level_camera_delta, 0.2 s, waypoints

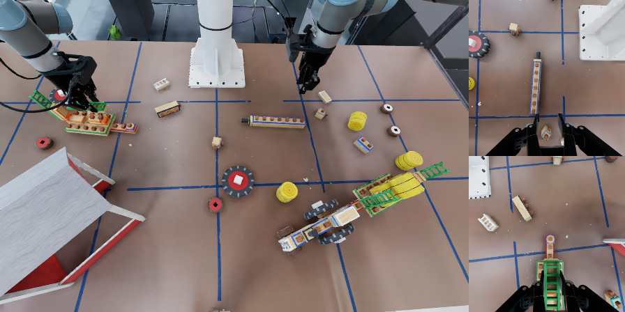R -458 561 445, 10 100 -2, -6 -1 -100, 32. L 272 527 535, -1 100 -1, -4 1 100, 45. Camera 700, 4 90 42, 100 -5 0

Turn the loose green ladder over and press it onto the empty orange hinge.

R465537499503503511490 L501502501501500499499
